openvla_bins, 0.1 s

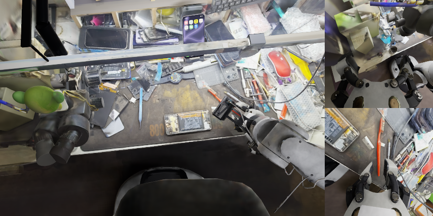R 253 14 806, -17 -29 94, 56 -82 -16, 28. L -451 102 557, 25 -60 76, 95 30 -7, 120. Camera 836, 0 -23 -97

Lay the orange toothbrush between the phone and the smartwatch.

128 127 131 128 128 128 59 128 128 128 128 128 128 255
